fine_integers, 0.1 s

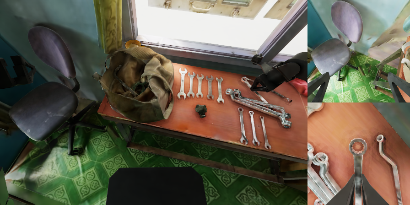R 559 -417 30, 18 11 -98, 52 -86 0, 11. L 491 412 210, 75 16 -65, 21 -98 0, 99. Base. Camera 219 25 501, 50 -2 -87, -2 -100 1
55901,-41654,2991,-29573,-8245,-3090,1129,49070,41200,21029,-27554,-2962,-12779,9941,0,0,0

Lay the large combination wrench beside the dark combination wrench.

56389,-41917,4388,-29382,-8193,-3815,0,49067,41201,21017,-27551,-2990,-12791,9933,0,0,0
